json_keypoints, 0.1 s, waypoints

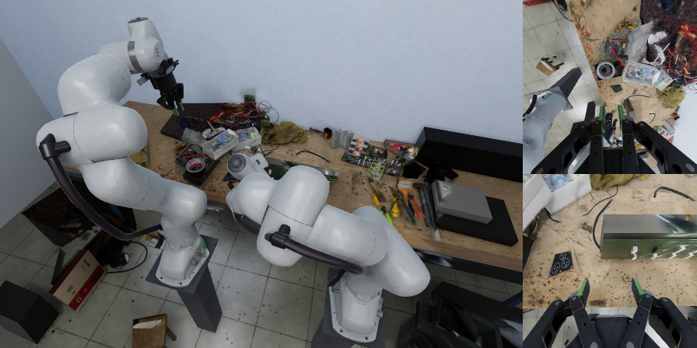R 374 155 99, 60 0 -80, 2 -100 1, 79. L 384 483 397, 9 -11 -99, 98 -19 11, 27. Camera -450 -107 1014, 67 19 -72, 27 -96 0
{"right": {"points": [302.6, 155.2, 195.2, 373.1, 204.7, 98.1, 375.0, 105.6, 99.5]}, "left": {"points": [373.0, 495.5, 516.2, 406.6, 478.3, 399.9, 360.9, 487.0, 394.9]}}

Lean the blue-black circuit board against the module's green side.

{"right": {"points": [325.3, 193.2, 216.8, 383.4, 244.3, 112.5, 386.2, 144.8, 112.8]}, "left": {"points": [387.5, 542.4, 544.0, 420.0, 530.1, 426.8, 374.8, 539.2, 422.5]}}
